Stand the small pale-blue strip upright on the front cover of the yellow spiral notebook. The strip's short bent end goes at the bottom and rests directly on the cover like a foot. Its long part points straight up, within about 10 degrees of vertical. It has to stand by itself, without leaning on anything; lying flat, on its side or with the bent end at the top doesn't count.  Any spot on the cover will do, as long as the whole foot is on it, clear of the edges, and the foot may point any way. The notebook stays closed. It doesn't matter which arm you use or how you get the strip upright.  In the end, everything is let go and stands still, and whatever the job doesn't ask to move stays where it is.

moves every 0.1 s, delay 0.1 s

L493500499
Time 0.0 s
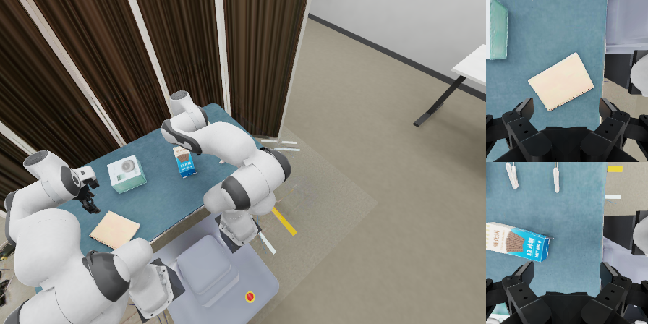C555 R443724426502600499559498419085e512639331 L342726352502600499560498420085e411638258

L486499498499500501500
L467499496497500503500
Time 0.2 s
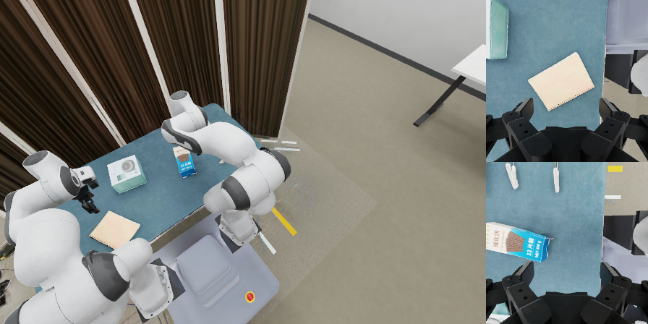C555 R443724426502600499559498419085e512639331 L341726351502600499560498420085e411638259

L455498495496500505500
L441498494496500506500
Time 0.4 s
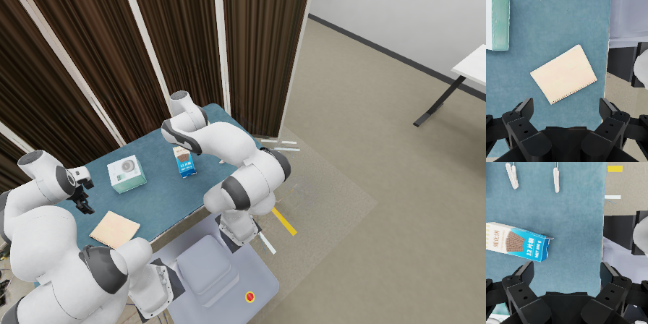C555 R443724426502600499559498419085e512639331 L334725350499600496561498420085e409636262

L436497492495500506500
L433497492495500506500
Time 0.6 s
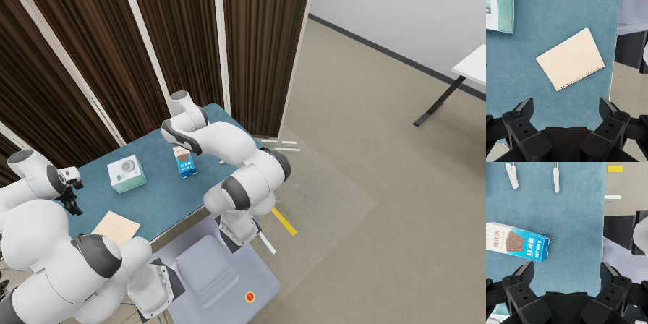C555 R443724426502600499559498419085e512639331 L321725349495600494561498421085e405634268

L433497493495501506500
L436497493495501506500
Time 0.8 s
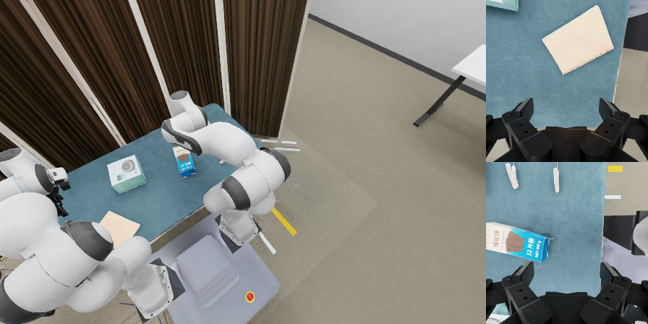C555 R443724426502600499559498419085e512639331 L307724347490599490561498421085e399632275

L438497492495500506500
L447498494496500505500
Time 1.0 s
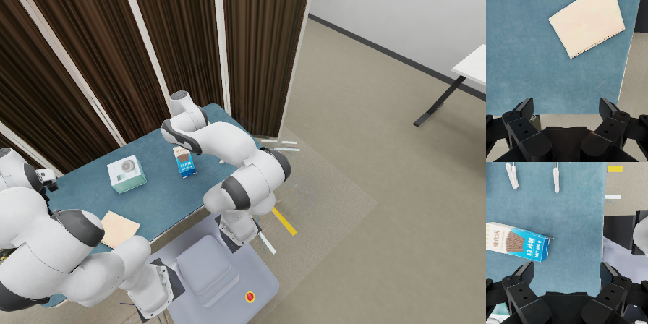C555 R443724426502600499559498419085e512639331 L294724345486598487561498421085e393631281

L456499495496500504500
L473499497497500502500
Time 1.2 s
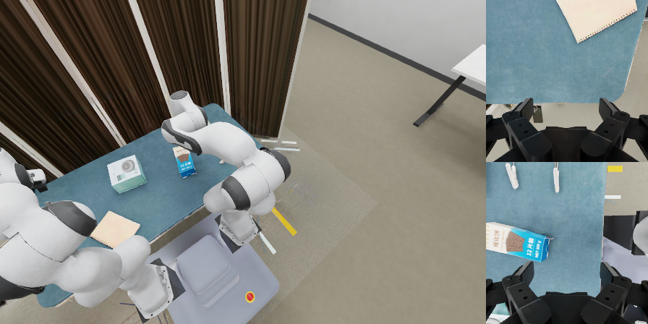C555 R443724426502600499559498419085e512639331 L284723344482597484561498421085e388631285

L482498499499500502500
L493499499
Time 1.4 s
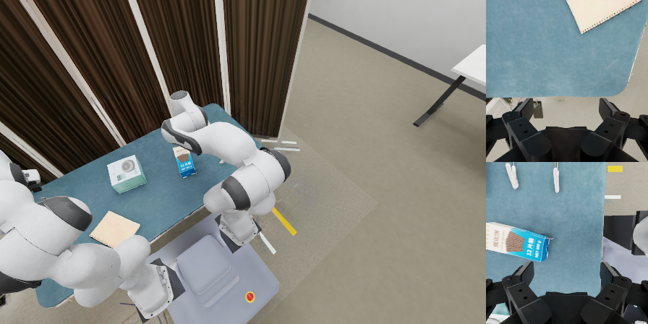C555 R443724426502600499559498419085e512639331 L279723344481597482561497421085e385631287

L497500499
hold
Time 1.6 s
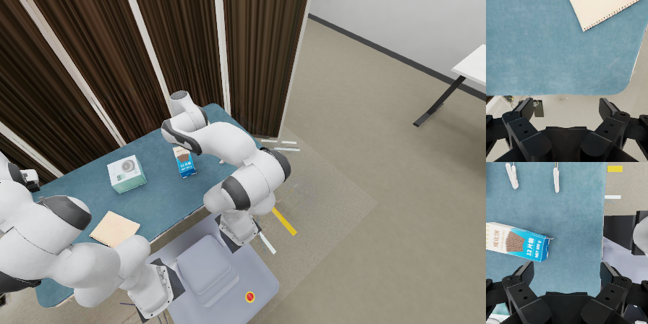C555 R443724426502600499559498419085e512639331 L277723343480596482561498421085e384631288

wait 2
R500500506
R501500513
R502501530501500498500
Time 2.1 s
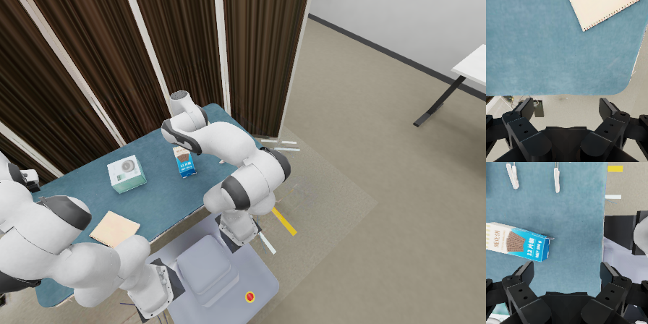C555 R443724427501600499559499419085e511638331 L277723343480596482561498421085e384631288

R503502543502500497500
R503502556502500497500
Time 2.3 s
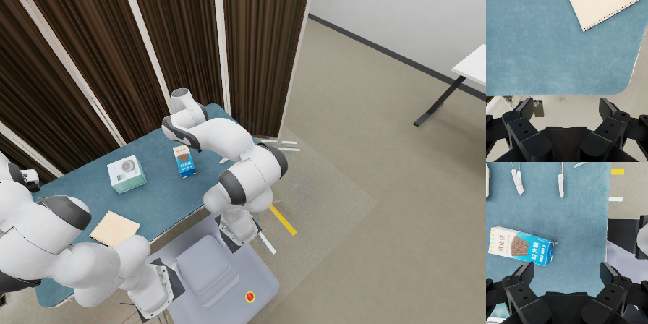C555 R443724433503600501558499419085e508636335 L277723343480596482561498421085e384631288

R504501560502500497500
R505500563502500496500
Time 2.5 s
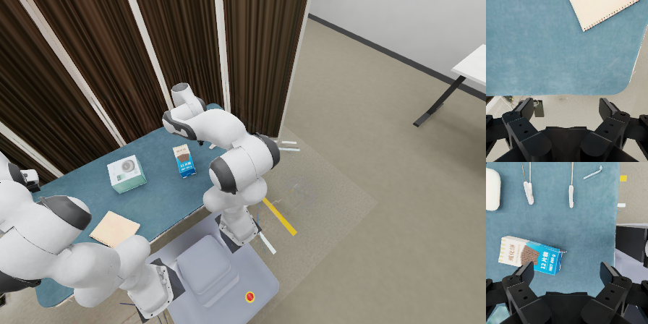C555 R444724445505600502558499419085e502633344 L277723344480596482561498421085e384631288

R503501561502499496500
R503501560502499497500
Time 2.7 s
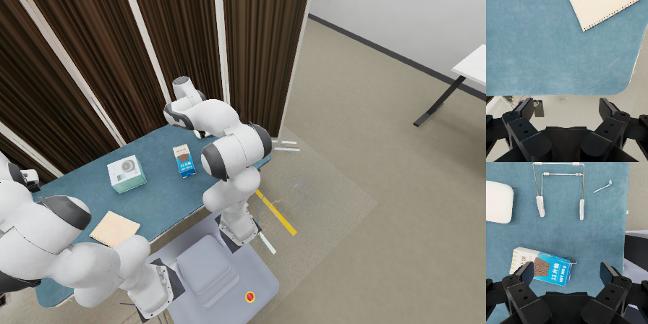C555 R445725458507600504558499419085e497631353 L277723344480596482561498421085e384631288

R504501559502500497500
R504501550502500497500
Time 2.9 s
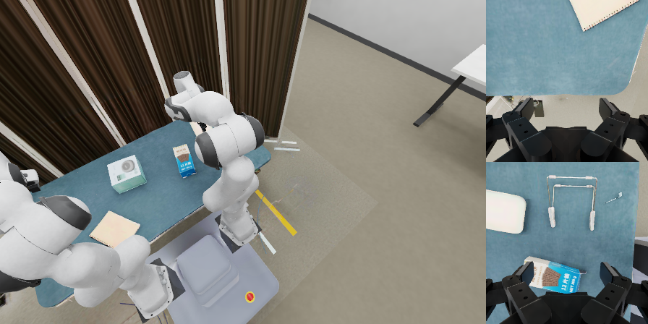C555 R446725470509599506559499419085e492631362 L277723344480596482561498421085e384631288

R502501541501500497500
R501500526
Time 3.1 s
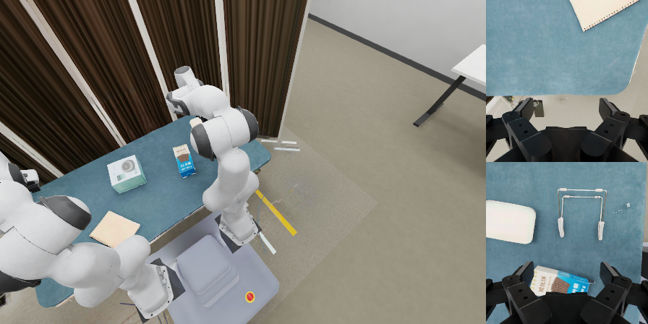C555 R447725480511599507558499419085e488631369 L277723344480596482561498421085e384631288

R502499517
R501500506
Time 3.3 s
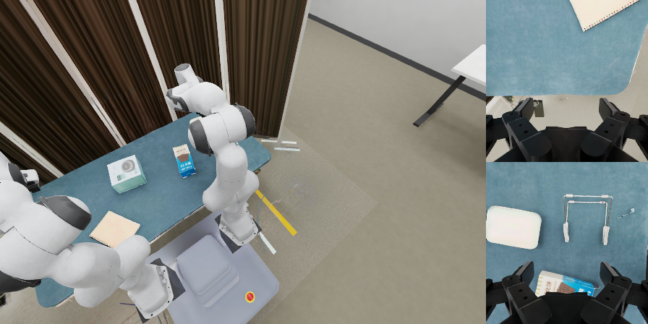C555 R447725485512599507558499419085e486632373 L277723344480596482561498421085e384631288

hold
hold
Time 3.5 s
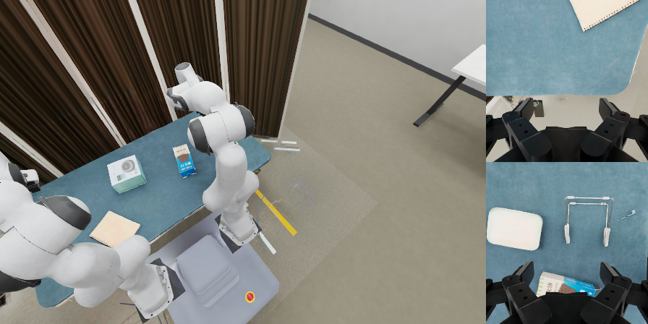C555 R447725486512599507558498419085e486632374 L277723344480596482561498421085e384631288

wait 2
R505502498500502499500
R511505495500505499500
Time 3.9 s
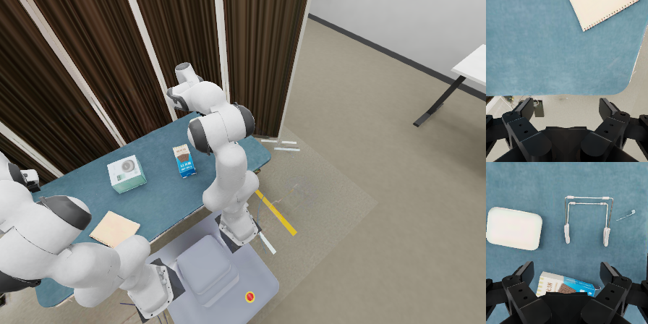C555 R447725485513599507558498419085e486632374 L277723344480596482561498421085e384631288

R526511489500512498494
R536516483499516498494
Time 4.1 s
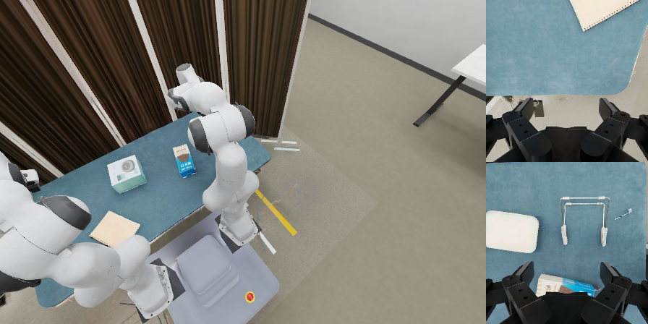C555 R450727484514599505553497415084e486632374 L277723344480596482561498421085e384631288

R546523479499520497490
R547528478500523496494
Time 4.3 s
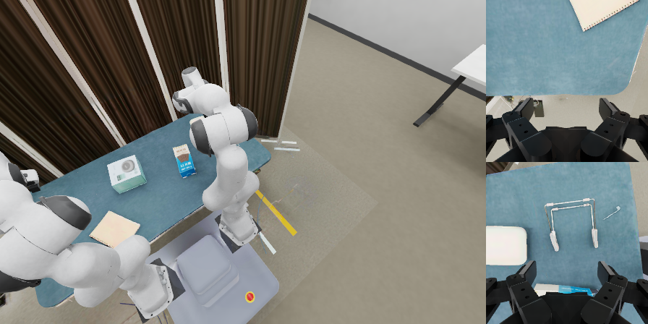C555 R459731480516599502541495409078e488631371 L277723344480596482561498421085e384631288

R548533478500523495490
R545535478500523495494
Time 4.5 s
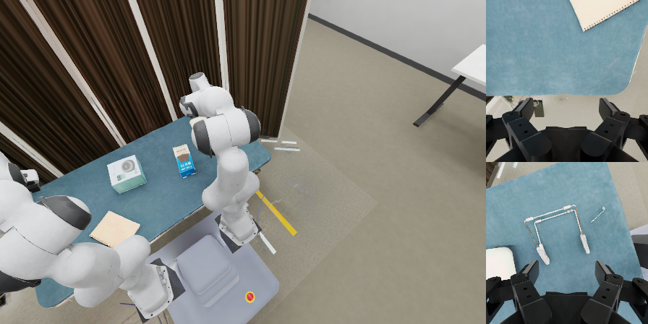C555 R469737475519598498524493403073e490631370 L277723344480596482561498421085e384631288

R542537480501523495488
R541540482501523494494
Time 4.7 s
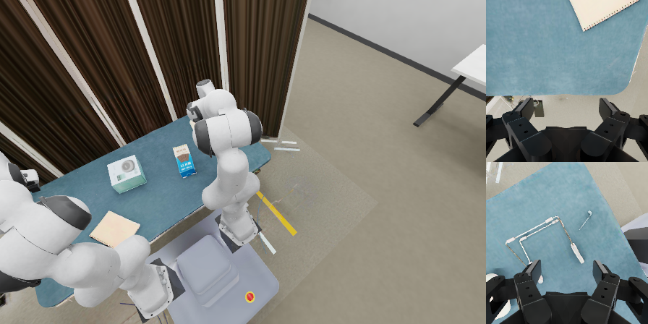C555 R478745471522597494506492401067e491631370 L277723344480596482561498421085e384631288

R536546484501522493489
R534550486501522493494
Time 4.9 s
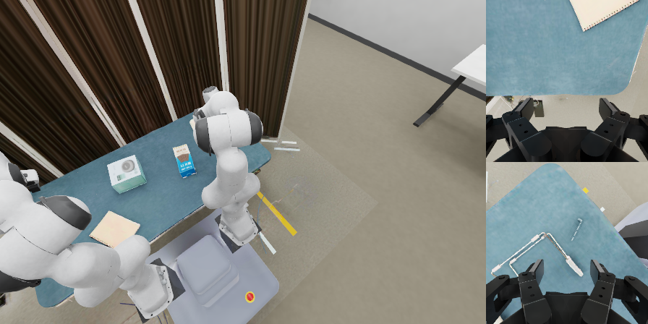C555 R486753466525596490489493401060e491631372 L277723344480596482561498421085e384631288

R527552488502522493490
R524552489502522493494
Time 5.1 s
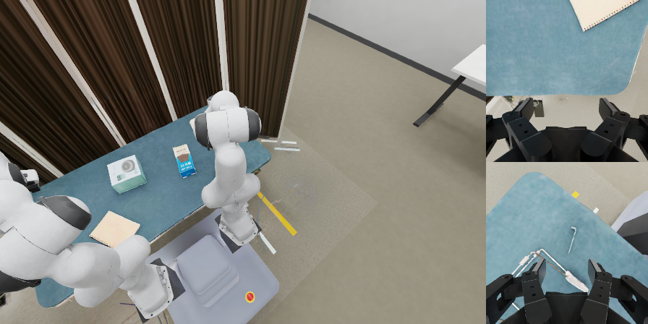C555 R493764463527595486472494404054e490632378 L277723344480596482561498421085e384631288

R516545494502517493493
R511538497502513494500
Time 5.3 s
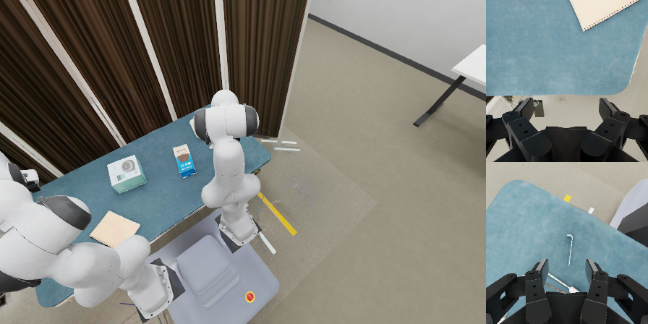C555 R498774460530594482457496410049e488634385 L277723344480596482561498421085e384631288

R506523499501507497500
R504514500
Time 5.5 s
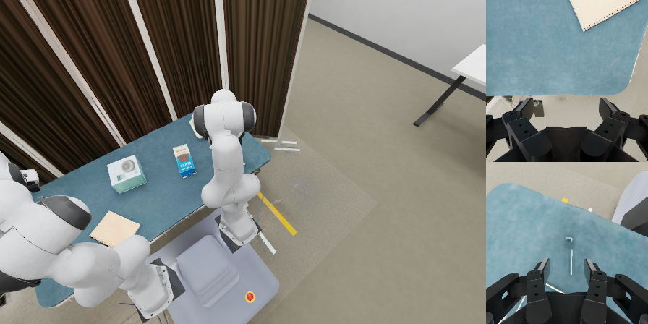C555 R499782459532593480450499413046e487637391 L277723344480596482561498421085e384631288

R502504501
hold
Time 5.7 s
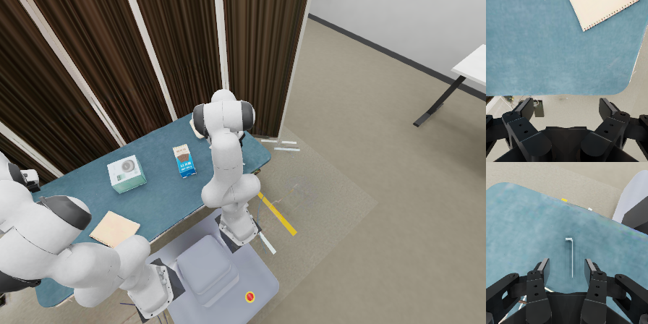C555 R500784459532593480449499414046e486638393 L277723344480596482561498421085e384631288

hold
hold
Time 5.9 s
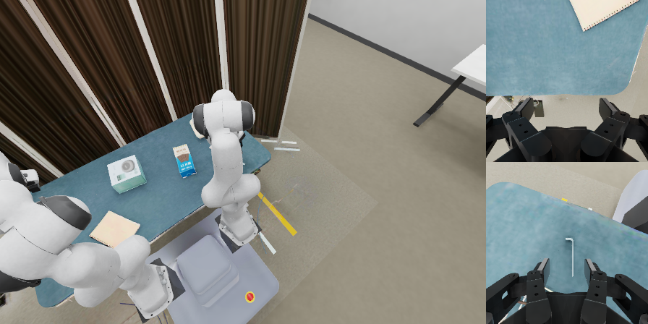C555 R500784459532593480449499414046e486638393 L277723344480596482561498421085e384631288

R499504497501500500491
R499507494501500500491
R499513493500500500485
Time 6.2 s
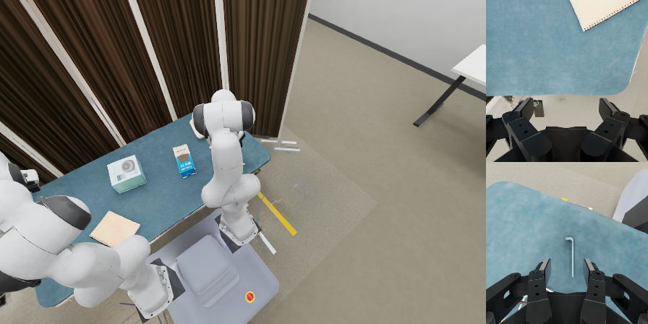C555 R500785459531593481449499414040e486638393 L277723344480596482561498421085e384631288

R500515495500500499491
R501514498500500499494
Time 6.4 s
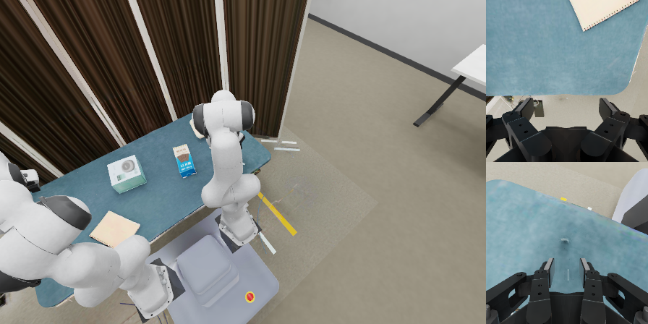C555 R500787457531593480449499414030e486638394 L277723344480596482561498421085e384631288

R501509499
R501506499
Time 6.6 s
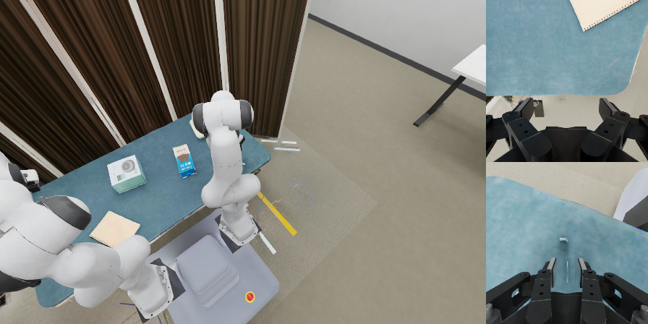C555 R500790457532593480449499414027e485639397 L277723344480596482561498421085e384631288

R501506500
R501509499
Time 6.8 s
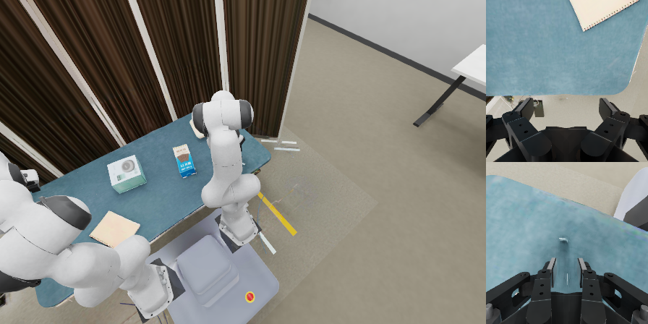C555 R500791457532593480449499414027e485640397 L277723344480596482561498421085e384631288

R501508500
R501506500
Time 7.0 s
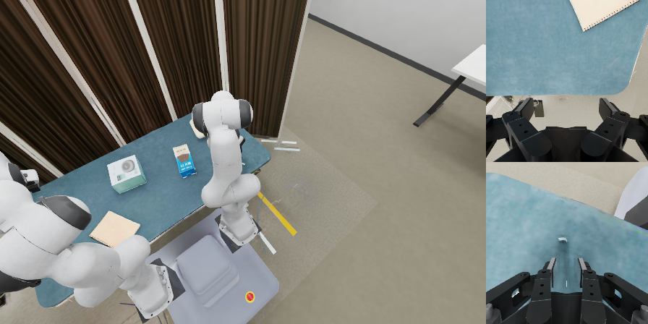C555 R500793456532593480449499414027e485640399 L277723344480596482561498421085e384631288

R500505501
R500504500500500500472
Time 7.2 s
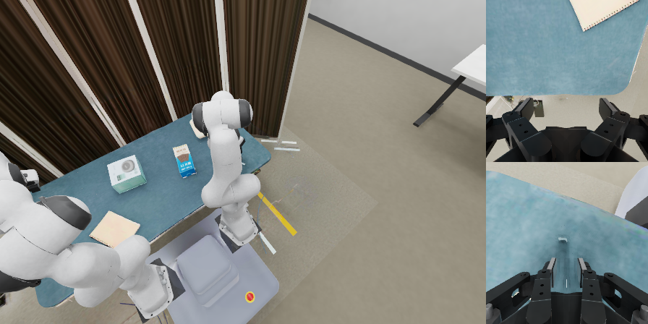C555 R500794456532593480449499414027e484641400 L277723344480596482561498421085e384631288

R500502501500500500472
R500500501500500500476
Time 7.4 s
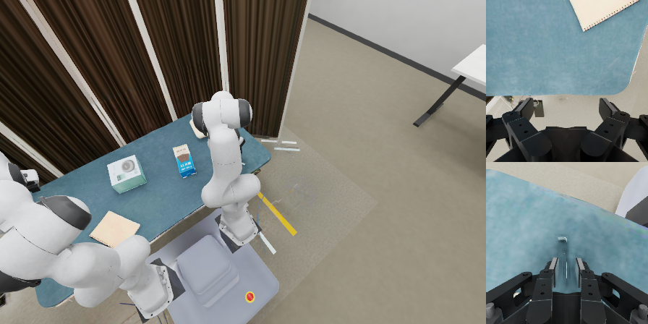C555 R500794456532593480449499414019e484641400 L277723344480596482561498421085e384631288

R500500501501500500486
hold
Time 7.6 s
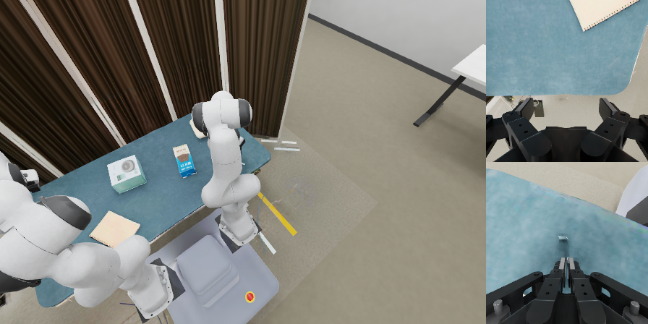C555 R500794457532593480449499414003e484641400 L277723344480596482561498421085e384631288

hold
hold
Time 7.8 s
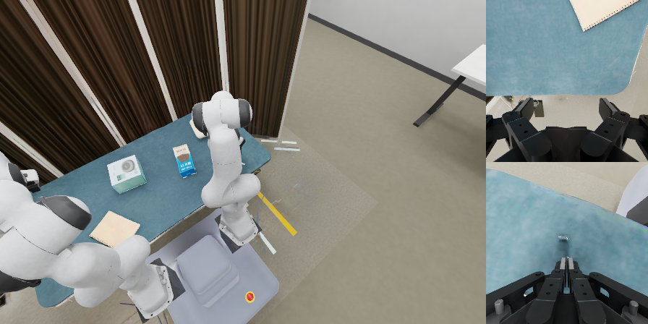C555 R500794457532593481449500414002e484641400 L277723344480596482561498421085e384631288

hold
R500493499
R500486499
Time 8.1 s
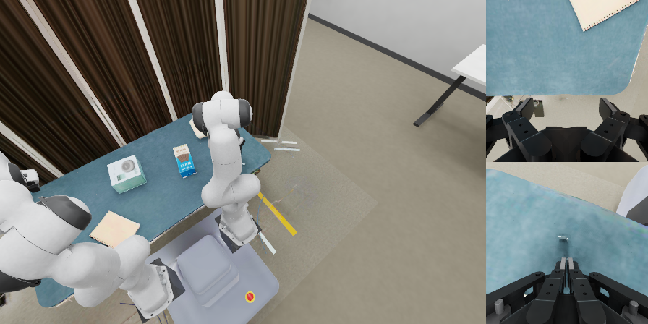C555 R500794457532593481449500414002e484641400 L277723344480596482561498421085e384631288

R500471500
R500463500
